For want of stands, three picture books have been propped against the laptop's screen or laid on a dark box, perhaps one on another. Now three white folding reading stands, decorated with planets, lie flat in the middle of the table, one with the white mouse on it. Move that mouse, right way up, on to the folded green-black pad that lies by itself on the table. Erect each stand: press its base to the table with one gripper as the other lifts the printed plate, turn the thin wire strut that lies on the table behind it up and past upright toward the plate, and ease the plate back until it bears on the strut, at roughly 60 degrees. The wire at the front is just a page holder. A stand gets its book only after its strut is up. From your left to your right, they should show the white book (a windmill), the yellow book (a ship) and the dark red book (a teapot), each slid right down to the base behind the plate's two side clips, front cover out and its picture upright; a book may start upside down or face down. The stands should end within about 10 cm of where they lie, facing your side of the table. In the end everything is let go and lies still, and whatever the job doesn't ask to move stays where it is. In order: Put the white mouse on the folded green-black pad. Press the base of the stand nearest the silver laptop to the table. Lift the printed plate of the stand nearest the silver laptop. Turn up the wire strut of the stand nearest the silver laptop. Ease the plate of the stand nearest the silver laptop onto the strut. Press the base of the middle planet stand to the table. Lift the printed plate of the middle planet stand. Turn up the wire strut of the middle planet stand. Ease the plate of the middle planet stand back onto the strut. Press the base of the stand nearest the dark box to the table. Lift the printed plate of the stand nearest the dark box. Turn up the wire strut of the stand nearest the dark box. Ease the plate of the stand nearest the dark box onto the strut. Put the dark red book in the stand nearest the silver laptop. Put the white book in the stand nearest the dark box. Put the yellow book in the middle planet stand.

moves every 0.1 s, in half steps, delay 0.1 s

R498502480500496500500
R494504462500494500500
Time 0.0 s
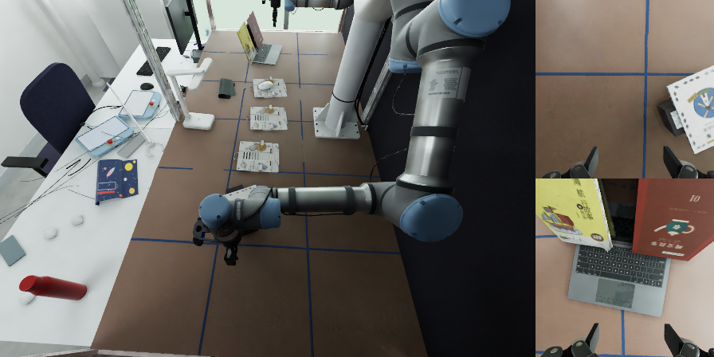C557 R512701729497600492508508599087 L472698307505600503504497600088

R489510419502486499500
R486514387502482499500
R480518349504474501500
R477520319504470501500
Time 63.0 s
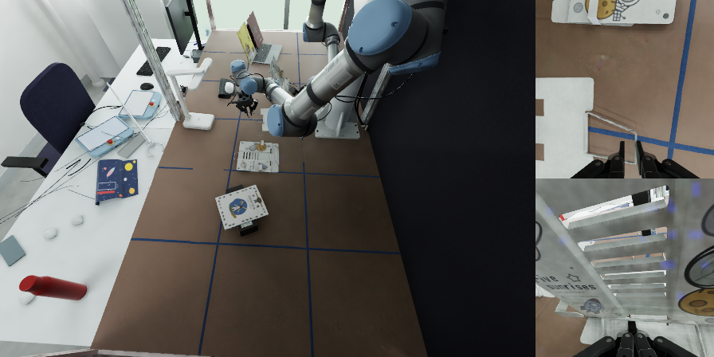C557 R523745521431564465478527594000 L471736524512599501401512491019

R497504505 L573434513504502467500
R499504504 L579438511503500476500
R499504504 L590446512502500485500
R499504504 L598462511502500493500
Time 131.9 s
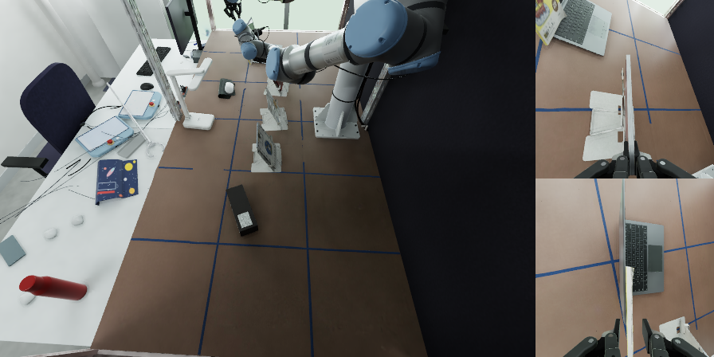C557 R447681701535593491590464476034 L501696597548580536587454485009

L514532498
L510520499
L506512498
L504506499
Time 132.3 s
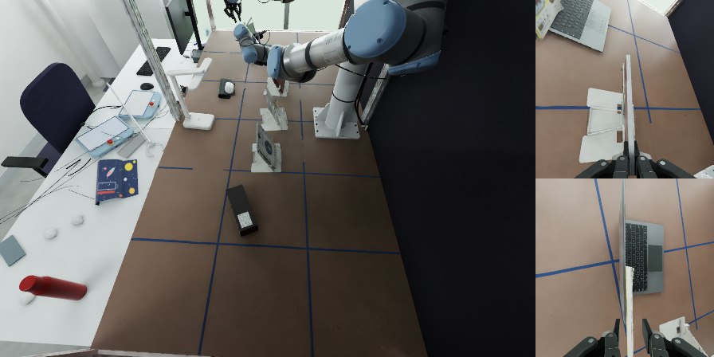C557 R447681701535593491590464476034 L503701597550579535587452485009

hold
hold
hold
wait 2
R504516499500498500500 L498500501500500500526
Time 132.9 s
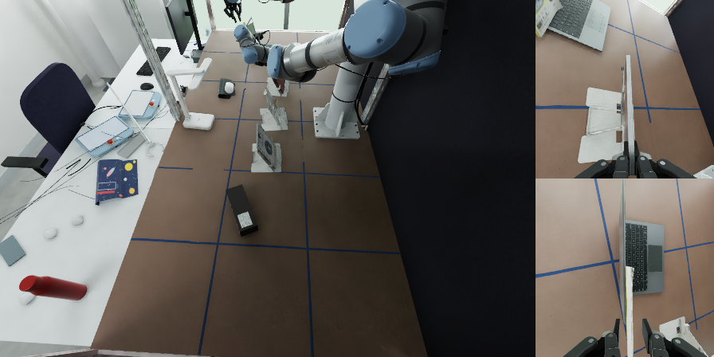C557 R447681701535593491590464476034 L503701597550579535586452485009

R508530498 L498500501500500500526
R513544496 L498498501500500500526
R519556494500496500500 L498496501500500500526
R521558493 L493488498500500500517
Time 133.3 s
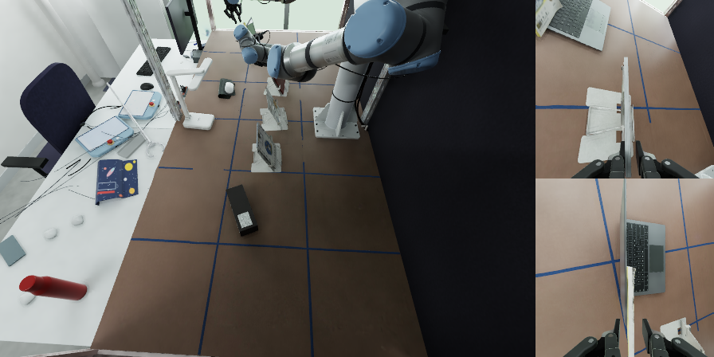C557 R447684701534593491590464477034 L503701597550579535586452485025

R521558493 L487480493
R521554493 L477464488
R521552493 L467454481
R515538495 L457442476
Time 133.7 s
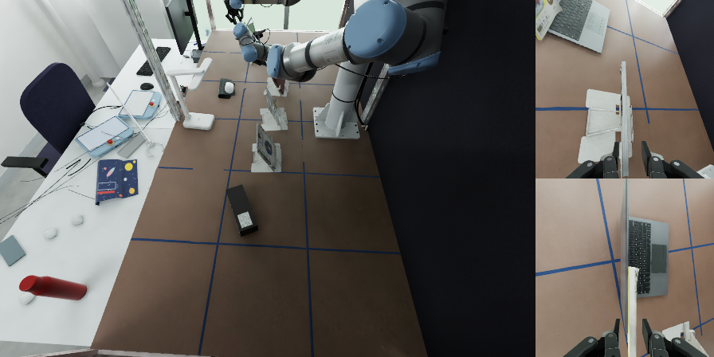C557 R449690701534594491591465478034 L502698597550579535586452485035

R511528496 L450428474
R508516498 L450430476
R506510498 L455434478
R504506499 L467454483
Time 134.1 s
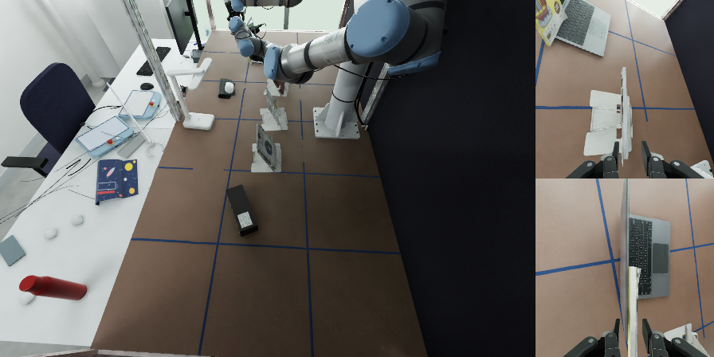C557 R450693700534594491591465478034 L497690595550579535586452485035

R504506499 L477472488
R504504499 L484486490
R502504499 L491496492
L494500494
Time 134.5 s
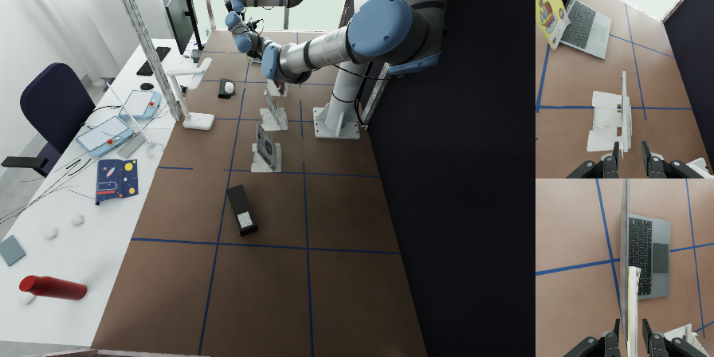C557 R451694700534593491591464478034 L494686594550579535586452485035

L494502495
L496502495
L497502497
hold
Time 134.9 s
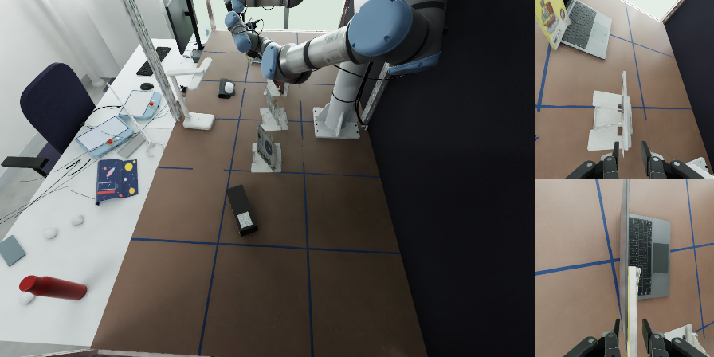C557 R451694700535593491591464478034 L494685594550579535586452485035

hold
R501500502500500500466
R500500500500500500466
R500500500500500500466
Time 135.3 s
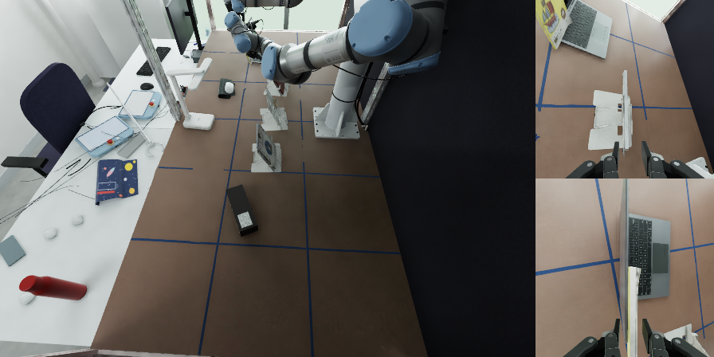C557 R451694700535593491591464478034 L494686593550579535586452485035

hold
R500500500500500500478
R500500500500500500492
R500500500500500500492
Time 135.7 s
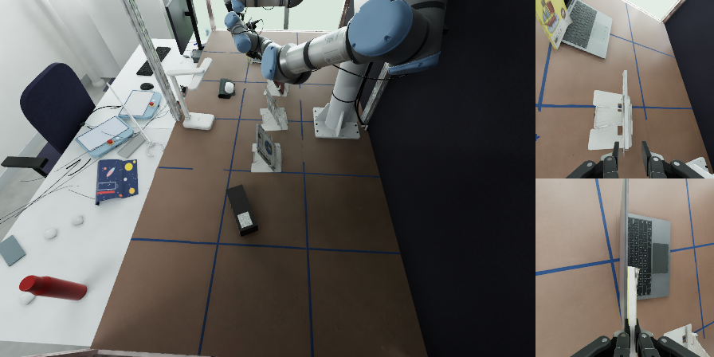C557 R451694700535593491591464478009 L494686593550579535586452485035

R500500500500500500492
R504486501 L500500479499500503500
R510470499 L499498456
R522436495 L497494411496500508500
R534406494 L495494370493500511500
R543382457 L492490328492500513500
R551366423500498500492 L494488299490500516500
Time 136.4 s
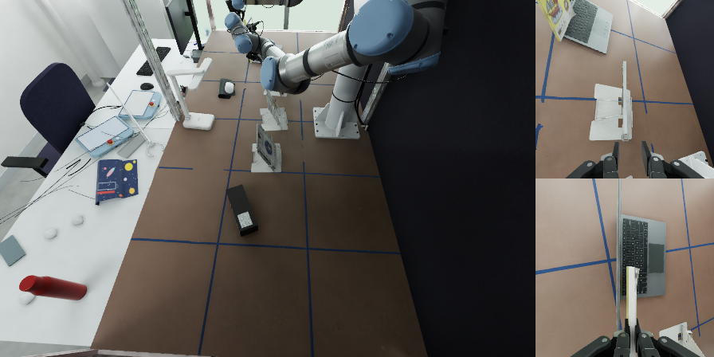C557 R453688699535593491591464478009 L493685585548581534587454486035

R552366379500496500492 L495486277488500516500
R553372347500494500492 L495484265487500519500
R551378327500492500492 L496484260487500519500
R547382309500490500492 L495484256487500519500
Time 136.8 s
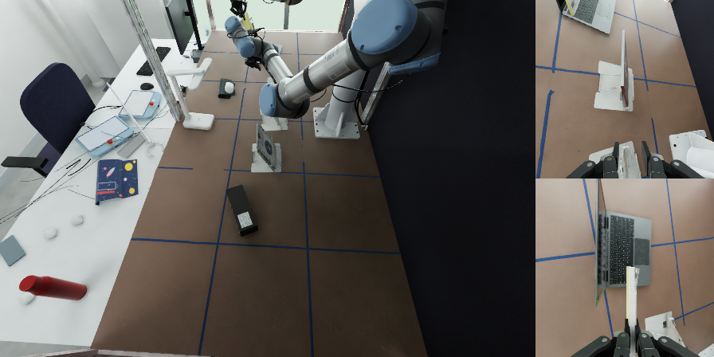C557 R458674690535593491591464479009 L493684563543585531590458487035

R547382303500488500492 L495484256487500519500
R547384301500488500492 L495484256487500519500
R546384299500488500492 L495482256487500519500
R546386299500488500492 L496482258487500519500
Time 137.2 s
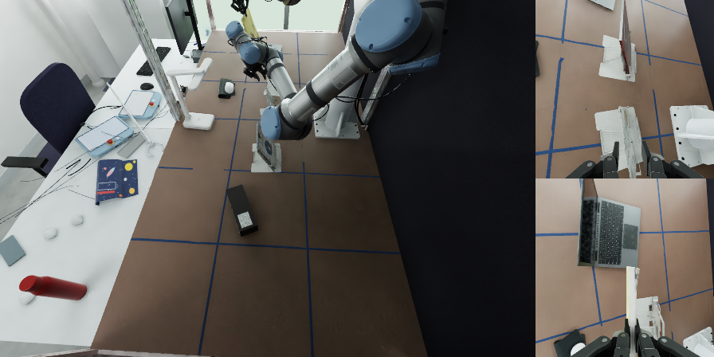C557 R464660667535593493592464482009 L492682535537589526593465490035

R547388297500490500492 L496482258486500517500
R547390297500490500492 L496482258486500517500
R550400292501490502492 L496484258486500517500
R551410289501488502492 L496484258487500519500
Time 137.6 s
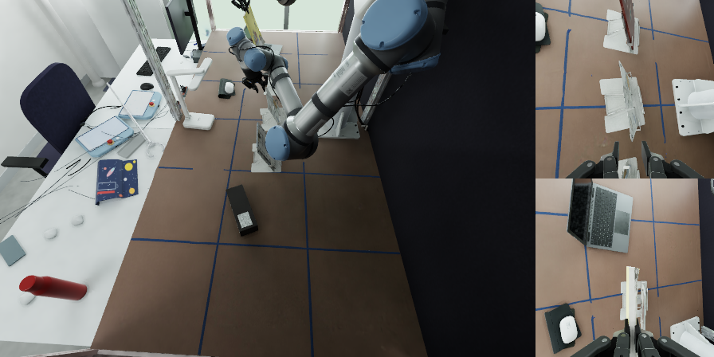C557 R470645640536593495592464487009 L491680502529594520596472491035

R551430283501488502492 L496484258487500519500
R552446278500488500492 L496482258487500519500
R553470276500488500492 L496482258487500519500
R553490274500488500492 L496482260487500519500
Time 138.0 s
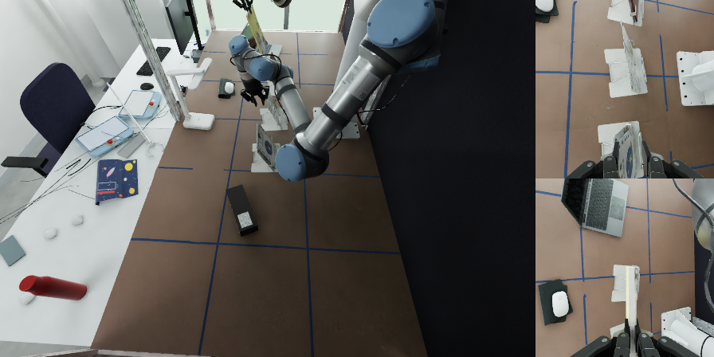C557 R475636614535593497593464491009 L490679473521597515598480493035

R555514273500488500492 L496482260487500519500
R553532276498488501492 L496482260487500519500
R553544276498488501492 L496482260487500519500
R553552276498488501492 L496482260487500519500
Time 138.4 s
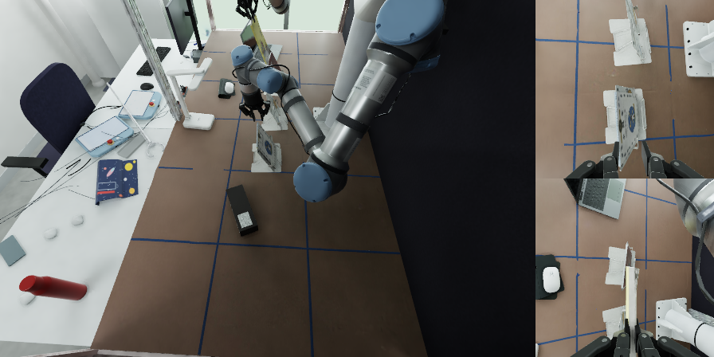C557 R481637587536593499593464496009 L489677444514599510599487494035

R553556276500488500492 L496482267486500517500
R552558278500490500492 L498482272486500517500
R552560278500490500492 L497484296488500516500
R552560278500490500492 L500486318490500514500
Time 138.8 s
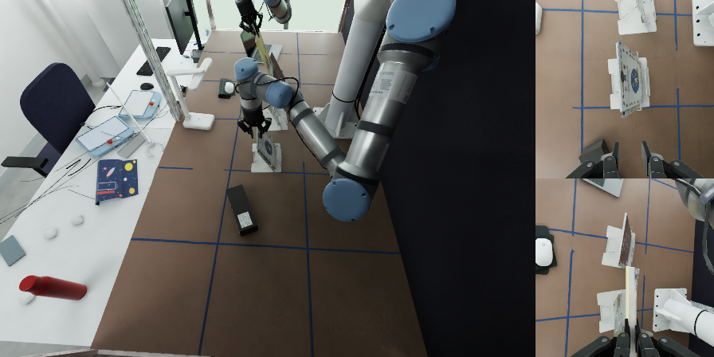C557 R487644561536593500593464500009 L488675416506600504600494494035

R547568288500490500492 L499488356493500511500
R544576298500490500492 L500490385494500508500
R527592347498492501492 L501494424495500506500
R512604391498494501492 L502496453
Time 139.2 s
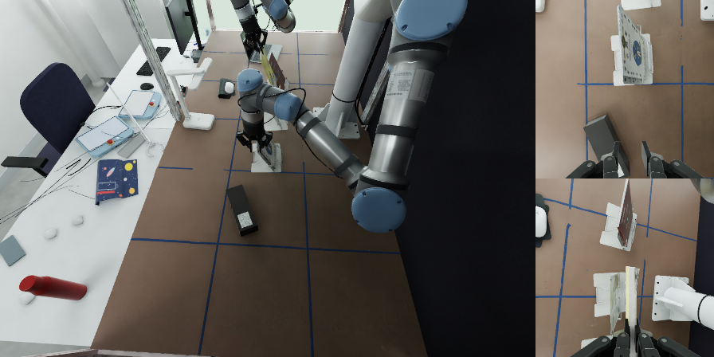C557 R493653536536593502593464504009 L487674397501600501600499494035

R502598434 L501498477
R495588464 L501498489
R495566483 L501498496
R496542493
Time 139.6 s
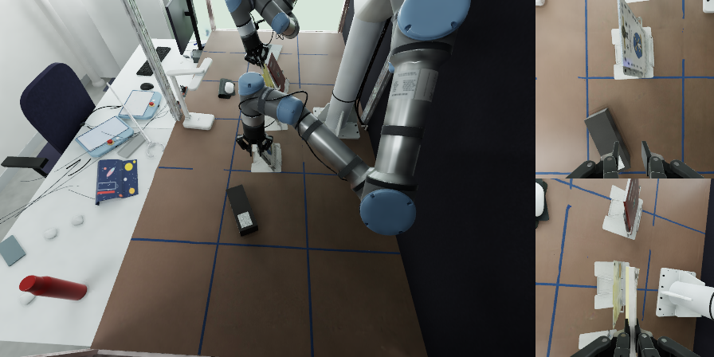C557 R493664525535593502593464506009 L487674393500600500600500494035

R499524496
R499512498
R500506500
R500504500
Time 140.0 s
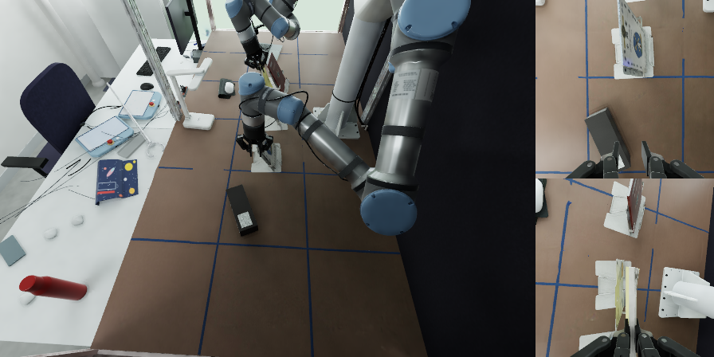C557 R493668524535593502593465506009 L488673392500600499600500494035

hold
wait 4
R496510501
R492522500502500499492
R486536502
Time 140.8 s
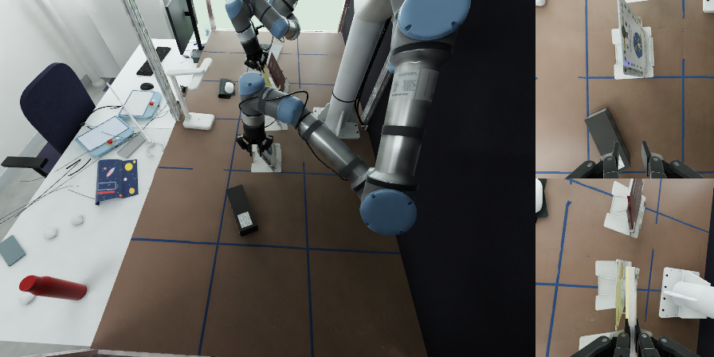C557 R493668525536593502593464506009 L488673393500600500600500494035

R482544502503500497492
R484546503
R488544502
R494540502
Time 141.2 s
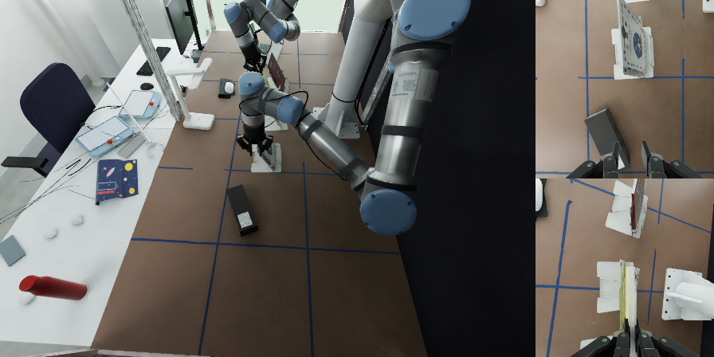C557 R491673525536593503593464506009 L488673393500600500600500494035

R498536501
R502534499501500497492
R504534501
R504532501501500496492
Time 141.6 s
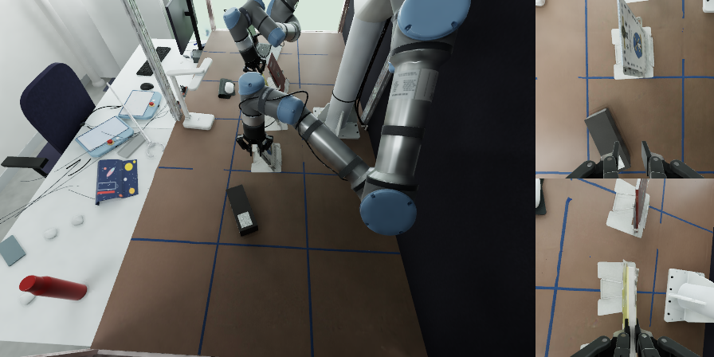C557 R491678525537593503593463506009 L488673393500600500600500494035

R503532501
R502532499500500494492
R502532499500500494492
R502532499500500492492
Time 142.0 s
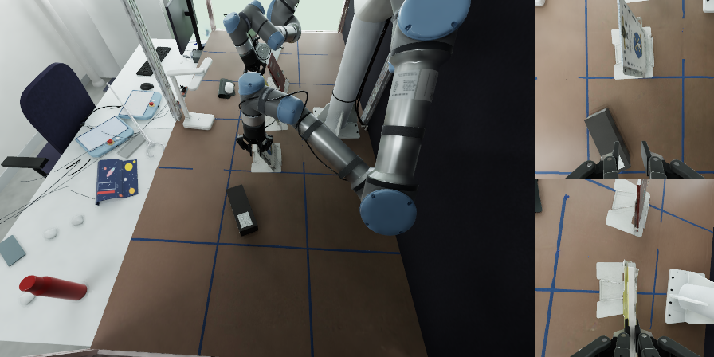C557 R491682525539592504592461505009 L488673393500600500600500494035

R504532499500500492492
R508536500500500494492
R511540501
R515542502500500494492
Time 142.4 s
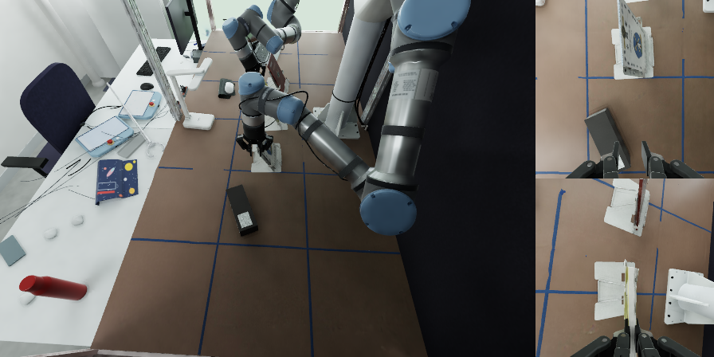C557 R492686525541591504591458505009 L488673393500600500600500494035

R517546501
R519546500
R519548500500500494492
R517546501
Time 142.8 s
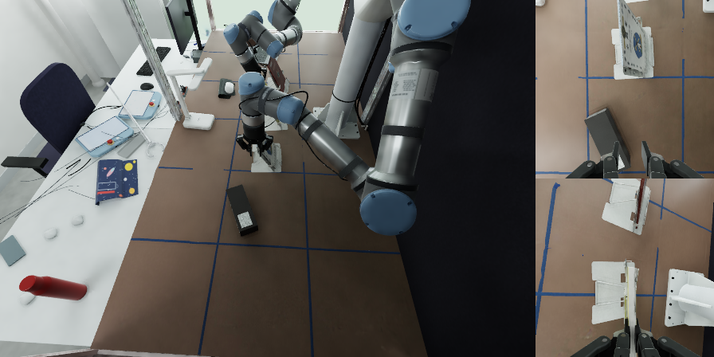C557 R493691525543590504590457505009 L488673393500600500600500494035

R517544501
R513532500
R508520500
R504512499
